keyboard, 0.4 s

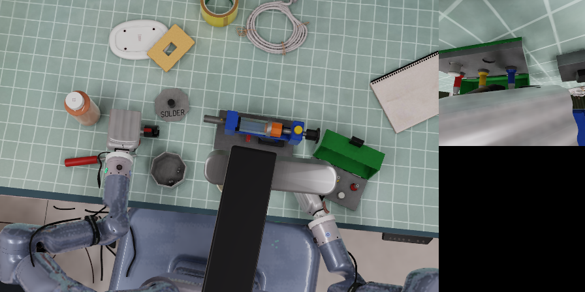R 249 1338 189, 49 61 62, -79 0 62, 20, tips -12 74 144, -28 109 141, -27 76 81, -46 82 80, -64 89 75. L -209 1368 290, 27 95 17, 4 -18 98, 25, tips 13 72 142, 28 113 140, 26 80 79, 43 82 74, 61 89 69. Camera 1386, 0 98 18, 100 0 0

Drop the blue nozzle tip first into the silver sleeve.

R> d1 f12 x20 thumb 1 5 -2 index 0 -4 -2 L> x25
